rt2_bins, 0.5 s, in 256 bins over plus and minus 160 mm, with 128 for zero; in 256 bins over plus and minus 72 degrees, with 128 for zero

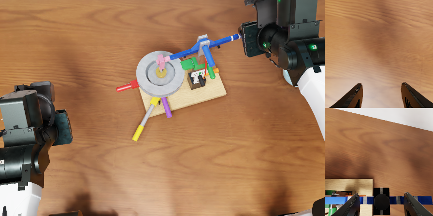R 453 -161 261, 67 21 -71, 30 -95 0, 40. L 252 283 201, 57 8 -82, 14 -99 0, 37. Camera 35 35 898, 33 1 -94, 1 -100 0

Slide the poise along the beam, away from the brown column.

0 128 128 127 128 128 128 255 128 128 128 128 128 128 157
